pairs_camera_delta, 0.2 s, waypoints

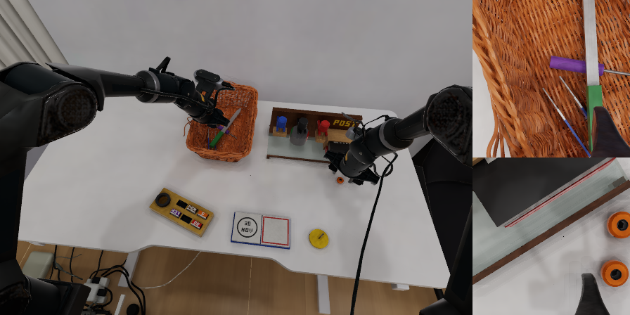R 313 49 735, 14 34 93, 81 50 -30, 40. L -67 -112 751, 25 13 96, 86 42 -28, 25. Camera 681, 0 -56 -83

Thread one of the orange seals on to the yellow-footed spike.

R: position x=+0 y=+3 z=-1 rotation rx=-1.1 ry=+0.9 rz=+0.6 grip=-1 | L: position x=+0 y=+0 z=+0 grip=+1
